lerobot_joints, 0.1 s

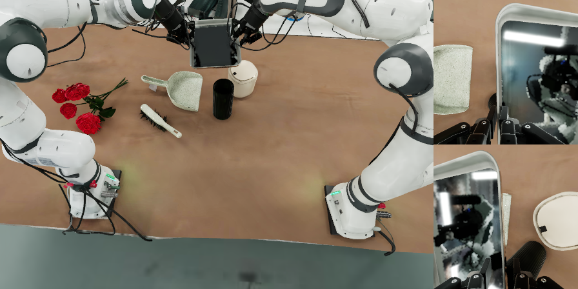R joints 23 24 15 -89 22 123 21, 533 -18 319, -6 47 -88, 9 -88 -47, 32. L joints -1 3 -29 -118 -31 133 -15, 517 164 317, 7 -48 -87, 8 -87 49, 7. Camera -289 14 1030, 45 2 -89, 7 -100 1
{"right_j1.pos": 23.2, "right_j2.pos": 23.9, "right_j3.pos": 15.5, "right_j4.pos": -89.3, "right_j5.pos": 22.3, "right_j6.pos": 123.5, "right_j7.pos": 20.7, "right_grip.pos": 38, "left_j1.pos": -1.2, "left_j2.pos": 3.2, "left_j3.pos": -28.8, "left_j4.pos": -118.0, "left_j5.pos": -30.5, "left_j6.pos": 133.1, "left_j7.pos": -14.9, "left_grip.pos": 9}

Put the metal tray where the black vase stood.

{"right_j1.pos": 22.7, "right_j2.pos": 24.1, "right_j3.pos": 15.3, "right_j4.pos": -88.9, "right_j5.pos": 22.3, "right_j6.pos": 123.2, "right_j7.pos": 20.2, "right_grip.pos": 42, "left_j1.pos": -0.9, "left_j2.pos": 3.4, "left_j3.pos": -28.4, "left_j4.pos": -118.2, "left_j5.pos": -30.6, "left_j6.pos": 132.5, "left_j7.pos": -15.0, "left_grip.pos": 0}
